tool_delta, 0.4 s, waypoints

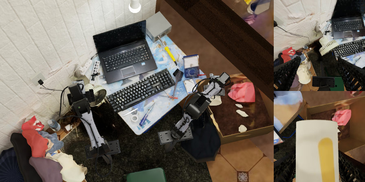R 489 2085 680, 13 98 14, 99 -12 -4, 81. L -306 1808 576, -12 85 51, 98 2 20, 93. Camera 2518, 0 95 31, 100 0 0

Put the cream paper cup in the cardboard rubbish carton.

R474588647501499545498 L500500500500500500501
